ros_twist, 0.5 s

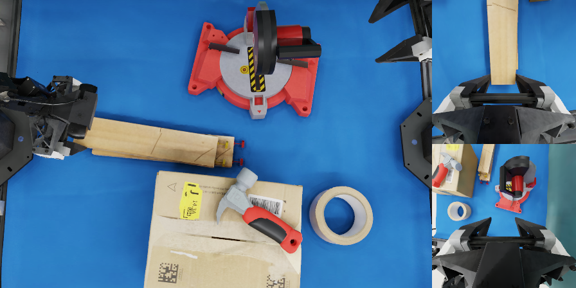R 127 -254 235, -5 46 -88, 100 9 -1, 63. L 20 270 32, -6 -33 -94, -99 15 1, 60. Camera -178 7 784, 23 0 -97, 2 -100 1

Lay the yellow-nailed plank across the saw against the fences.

right_twist: {linear: {x: 0.000, y: 0.000, z: 0.000}, angular: {x: 0.00, y: 0.00, z: 0.00}}
right_gripper: {position: 0.063}
left_twist: {linear: {x: 0.000, y: 0.002, z: 0.043}, angular: {x: 0.00, y: 0.00, z: 0.00}}
left_gripper: {position: 0.045}
